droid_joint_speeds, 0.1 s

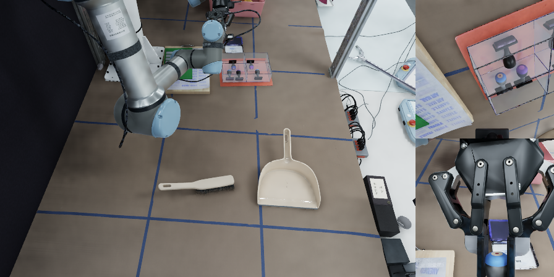R joints 30 -57 88 -28 113 -4, 418 18 155, 10 74 -67, 99 -2 14, 13. L joints -33 -118 -92 -154 -119 -163, 416 41 172, 6 -73 -68, 95 -17 27, 23. Camera 417 -1132 1000, -3 57 -82, 100 6 1

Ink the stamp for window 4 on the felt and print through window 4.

[0.03, -0.05, 0.10, -0.05, 0.03, 0.00, 0.67, 0.00, 0.00, 0.00, 0.00, 0.01, 0.01, 1.00]
